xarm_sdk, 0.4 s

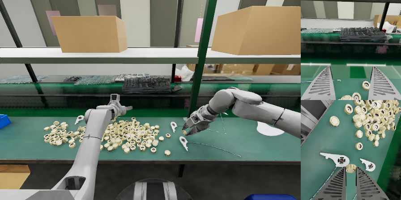R 322 -191 73, 39 27 -88, 76 44 48, 29. L 516 224 125, 90 -2 -43, -1 -100 2, 119. Base. Camera -242 26 576, 89 0 -46, 0 -100 0
right.set_servo_cartesian([321.5, -190.5, 72.5, 151.5, -1.8, 120.9])
right.set_gripper_position(204)
left.set_servo_cartesian([516.0, 223.5, 124.8, 177.2, -64.4, 1.7])
left.set_gripper_position(842)
base.move(0.0, 0.0, 0.0)

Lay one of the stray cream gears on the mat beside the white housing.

right.set_servo_cartesian([335.2, -210.6, 81.3, 153.3, 11.4, 132.6])
right.set_gripper_position(0)
